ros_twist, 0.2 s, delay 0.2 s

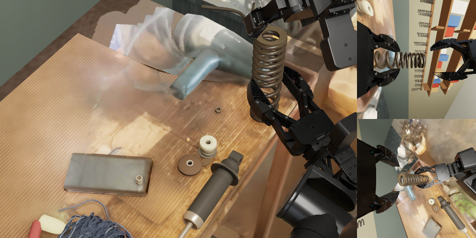R 345 -148 232, 40 -31 -86, 61 79 0, 87. L 348 -147 99, 89 -38 26, -40 -92 -1, 60. Camera 83 561 885, 35 -53 -78, -84 -55 0

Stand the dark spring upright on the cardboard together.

right_twist: {linear: {x: 0.001, y: 0.002, z: 0.009}, angular: {x: 0.00, y: 0.00, z: 0.00}}
right_gripper: {position: 0.088}
left_twist: {linear: {x: 0.000, y: 0.000, z: 0.000}, angular: {x: 0.00, y: 0.00, z: 0.00}}
left_gripper: {position: 0.020}
